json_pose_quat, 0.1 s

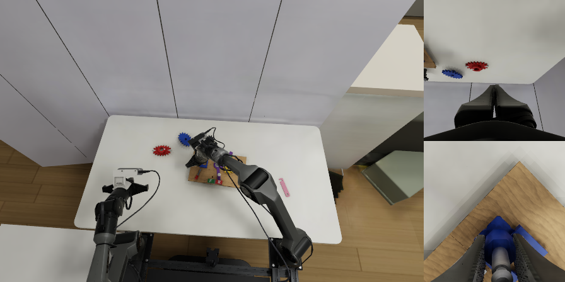R 384 68 45, 19 16 -97, 62 -78 -1, 24. L 222 324 186, 68 4 -73, -6 100 0, 0. Camera -95 6 1091, 49 0 -87, 3 -100 1
{"right": {"position": [0.384, 0.068, 0.045], "rotation": [0.046, -0.937, -0.325, -0.118], "gripper": 0.024}, "left": {"position": [0.222, 0.324, 0.186], "rotation": [0.365, -0.026, 0.930, 0.011], "gripper": 0.000}}

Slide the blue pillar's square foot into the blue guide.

{"right": {"position": [0.381, 0.069, 0.049], "rotation": [0.053, -0.936, -0.323, -0.125], "gripper": 0.000}}
